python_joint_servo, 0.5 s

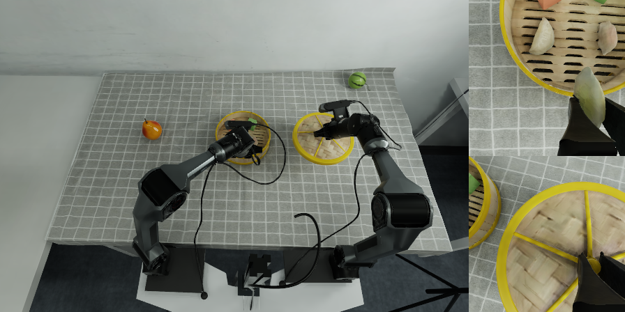R joints 0 93 -72 10 44 -19, 406 -265 160, 47 13 -88, 26 -97 0, 15. L joints -44 109 -87 16 58 -50, 345 34 109, 32 0 -95, -3 -100 -1, 24. Camera -114 32 942, 47 2 -88, 3 -100 -1
right.servo_j([-0.004, 1.623, -1.251, 0.179, 0.776, -0.333])
right.gripper.move(0.015)
left.servo_j([-0.767, 1.900, -1.514, 0.284, 1.014, -0.866])
left.gripper.move(0.024)

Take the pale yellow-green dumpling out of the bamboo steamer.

right.gripper.move(0.000)
left.servo_j([-0.920, 1.874, -1.376, 0.319, 0.899, -0.907])
left.gripper.move(0.014)
